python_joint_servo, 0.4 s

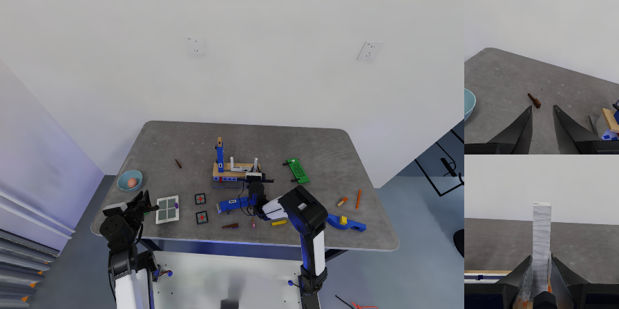R joints 38 116 46 67 40 0, 448 -97 130, 100 -3 -8, -3 -100 4, 14. L joints 25 9 21 -21 22 -13, 221 334 238, 98 6 -18, 11 -95 28, 19. Camera -105 -5 890, 64 3 -77, 5 -100 1
right.servo_j([0.670, 2.022, 0.810, 1.178, 0.693, -0.008])
right.gripper.move(0.014)
left.servo_j([0.442, 0.155, 0.370, -0.372, 0.379, -0.232])
left.gripper.move(0.019)

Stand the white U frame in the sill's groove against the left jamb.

right.servo_j([0.692, 2.100, 0.844, 1.292, 0.686, -0.077])
right.gripper.move(0.000)
